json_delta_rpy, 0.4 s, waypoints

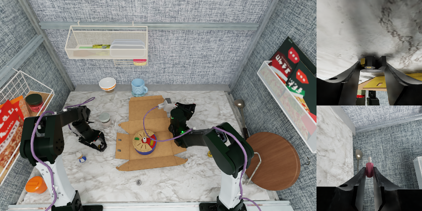R 460 -216 177, 91 -42 -3, -8 -24 97, 13. L 311 278 13, -14 -23 -96, 88 -47 -2, 40. Camera -76 -17 806, 65 -2 -76, -2 -100 1

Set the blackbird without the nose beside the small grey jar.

{"right": {"position": {"x": -0.1, "y": -0.1, "z": -0.2}, "grip": 0.00}, "left": {"position": {"x": 14.0, "y": 9.3, "z": 35.8}, "rotation": {"roll": 10.2, "pitch": -7.8, "yaw": -1.9}, "grip": 0.00}}
